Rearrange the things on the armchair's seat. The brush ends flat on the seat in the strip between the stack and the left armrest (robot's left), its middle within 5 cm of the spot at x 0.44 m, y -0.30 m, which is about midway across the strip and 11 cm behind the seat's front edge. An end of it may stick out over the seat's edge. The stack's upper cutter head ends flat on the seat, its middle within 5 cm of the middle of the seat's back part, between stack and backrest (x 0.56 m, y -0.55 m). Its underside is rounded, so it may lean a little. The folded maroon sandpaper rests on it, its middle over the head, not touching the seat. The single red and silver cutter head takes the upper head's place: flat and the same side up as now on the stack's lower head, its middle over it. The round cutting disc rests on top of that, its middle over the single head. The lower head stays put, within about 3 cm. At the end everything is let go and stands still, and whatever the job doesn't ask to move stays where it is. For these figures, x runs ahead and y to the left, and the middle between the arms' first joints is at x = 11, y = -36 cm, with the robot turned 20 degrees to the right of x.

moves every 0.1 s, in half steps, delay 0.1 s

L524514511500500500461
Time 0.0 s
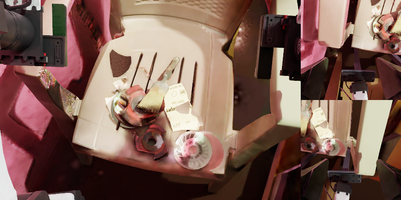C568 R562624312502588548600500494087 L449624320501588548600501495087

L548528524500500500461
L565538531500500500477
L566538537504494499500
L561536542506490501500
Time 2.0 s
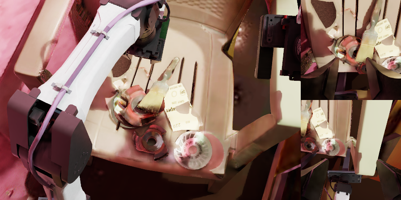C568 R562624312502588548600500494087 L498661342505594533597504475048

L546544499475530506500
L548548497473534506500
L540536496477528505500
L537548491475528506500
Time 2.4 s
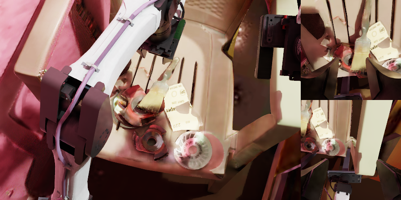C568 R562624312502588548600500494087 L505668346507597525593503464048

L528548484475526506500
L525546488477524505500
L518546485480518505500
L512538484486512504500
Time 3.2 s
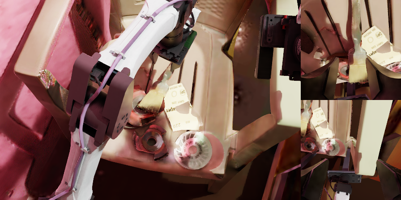C568 R562624312502588548600500494087 L511680347506599514588501452048

L507536489492504501500
L507536489492504501500
L508536489492504501500
L506530487492504501500
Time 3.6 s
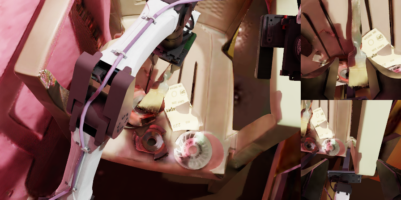C568 R562624312502588548600500494087 L511682347506599514588501452048

L506526485490504501500
L506522485490504501500
L504520485490504501500
L504516485492504501500
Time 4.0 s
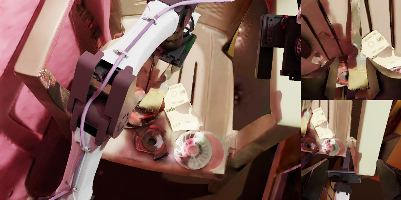C568 R562624312502588548600500494087 L511684347506599514588501452048

L504514485492504501500
L504514485492504501500
L504514485492504501500
L504514485492504501500
L504514485492504501500
L504514485492504501500
L504514485492504501500
L502514486492504503500
L500512488492504503500
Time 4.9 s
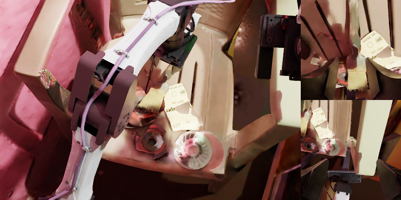C568 R562624312502588548600500494087 L512685347507599513587500451048

L499506492
L497500494
L497496496
L497496496
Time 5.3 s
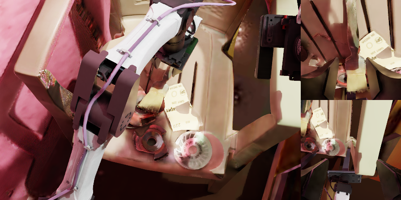C568 R562624312502588548600500494087 L513686346507599512587500450048

L497496496
L497496496
L497496496
L497496496
L497496496
L497496496
L497496496
L498496498
L498496498
L500514498500494500500
L502530498500490500500
L504542497500486500500
L506544501500484500500
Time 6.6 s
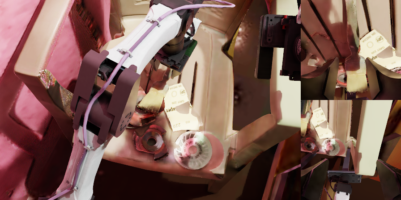C568 R562624312502588548600500494087 L512688345506599510587500450048

L509530507504486499500
L507526509504488499500
L505524507504490499500
L503526508504492499500
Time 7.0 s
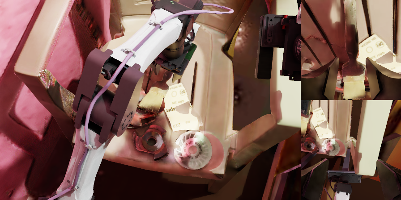C568 R562624312502588548600500494087 L513693345505599509588500453048

L501530506502492500500
L501528506502494500500
L503526508502494500500
L501522508504494499500
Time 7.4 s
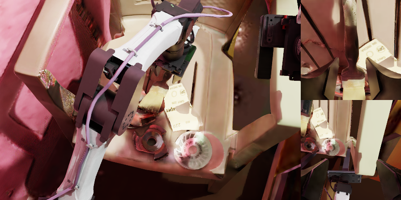C568 R562624312502588548600500494087 L513696345505599509589500453048

L501516506504494499460
L501512504502494500460
L501508506502494500470
L501506506502494500480
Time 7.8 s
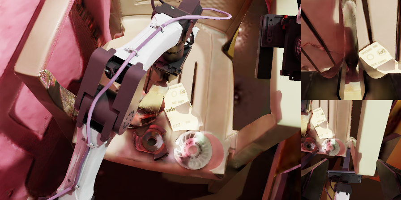C568 R562624312502588548600500494087 L513697345506599509589500453021

L501506506502494500480
L501506506504494499480
L501506506504494499490
L501506506502494500490
L501506506502494500490
L501506506504494499490
L501506506504494499490
L501506506502494500490
L501506506502494500490
L501506506502494500490
L501506506504494499490
L501506506504494499490
L501506506502494500490
L501506504502494500490
L501506504502494500490
L501506504502494500490
L499506504502494500490
L499506504502494500490
L499506504
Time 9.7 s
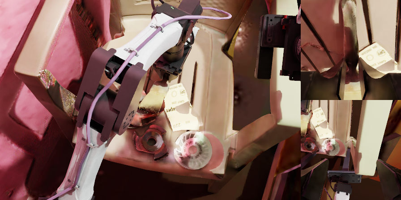C568 R562624312502588548600500494087 L513697345506599510589499454021

L498506500
L498506500
L498506500
L496506501
L496506501
L496506501
L496506501
L496506501
L496466501
L496426501
L479396493504496501490
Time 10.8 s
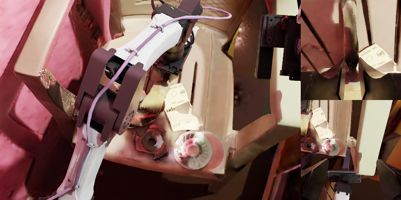C568 R562624312502588548600500494087 L514697346506599510590499455021

L460372486508494503490
L430390465511488507490
L411402458517484508490
L395422458521482509490
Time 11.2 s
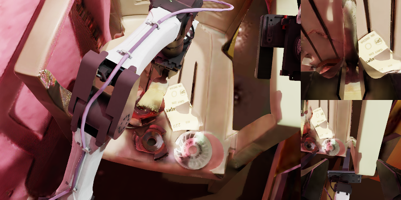C568 R562624312502588548600500494087 L508686340504599511591501458021

L423442487523486505490
L431452498529486504490
L433456499531486504490
L417456488531484504490
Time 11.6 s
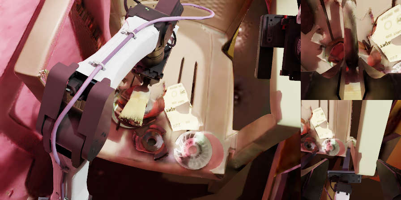C568 R562624312502588548600500494087 L498684335500599515593506464021

L434450501529486502490
L434450505533486503490
L431456500533486503490
L415460486531484506490
